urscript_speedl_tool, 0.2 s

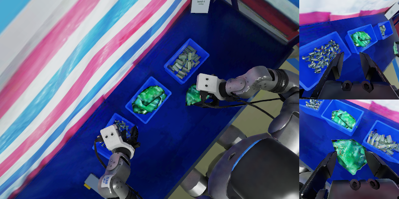R 158 790 134, -62 78 1, 15 11 98, 66. L -65 784 14, 12 75 66, 84 -43 33, 37. Camera 890, 0 99 14, 100 0 0

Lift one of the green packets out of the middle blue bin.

speedl(in_tool([-0.127, 0.015, -0.006, -0.10, -0.19, -0.15]), a=5) # right
rq_move(175) # right
speedl(in_tool([0.000, 0.000, 0.000, 0.00, 0.00, 0.00]), a=5) # left
rq_move(142) # left
